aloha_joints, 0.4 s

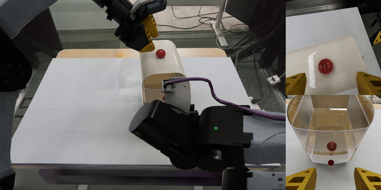R joints 72 51 29 -35 56 49, 192 -128 162, 89 3 -46, 6 -100 4, 41. L joints -33 123 133 -77 42 56, 332 -82 272, -12 -72 -68, -99 16 1, 55. Camera -124 -69 559, 67 2 -74, 1 -100 -1
[-0.584, 2.145, 2.323, -1.340, 0.727, 0.982, 0.59, 1.254, 0.888, 0.511, -0.605, 0.985, 0.851, 0.44]

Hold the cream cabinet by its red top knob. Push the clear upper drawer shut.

[-0.563, 2.156, 2.349, -1.347, 0.742, 0.977, 0.60, 1.270, 0.871, 0.524, -0.618, 1.000, 0.865, 0.45]
